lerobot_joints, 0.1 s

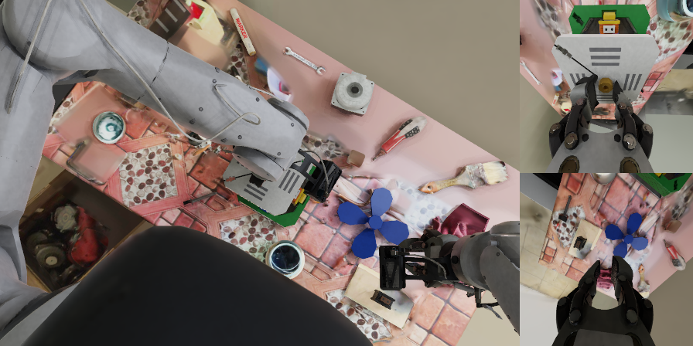R joints 31 -46 -61 -100 -63 -43 -8, 333 -221 161, -18 30 -94, 84 54 1, 19. L joints -6 -69 31 -98 13 -8 -57, 336 79 131, 0 0 -100, -100 -4 0, 24. Camera 198 8 1078, 13 8 -99, 54 -84 0
{"right_j1.pos": 31.0, "right_j2.pos": -46.1, "right_j3.pos": -61.0, "right_j4.pos": -100.2, "right_j5.pos": -62.6, "right_j6.pos": -43.4, "right_j7.pos": -7.9, "right_grip.pos": 16, "left_j1.pos": -6.2, "left_j2.pos": -68.9, "left_j3.pos": 30.6, "left_j4.pos": -97.5, "left_j5.pos": 12.6, "left_j6.pos": -7.7, "left_j7.pos": -56.8, "left_grip.pos": 20}

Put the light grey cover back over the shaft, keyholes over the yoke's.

{"right_j1.pos": 31.0, "right_j2.pos": -46.1, "right_j3.pos": -61.0, "right_j4.pos": -100.2, "right_j5.pos": -62.6, "right_j6.pos": -43.4, "right_j7.pos": -7.9, "right_grip.pos": 17, "left_j1.pos": -4.3, "left_j2.pos": -71.9, "left_j3.pos": 28.7, "left_j4.pos": -95.6, "left_j5.pos": 12.4, "left_j6.pos": -6.1, "left_j7.pos": -58.6, "left_grip.pos": 0}
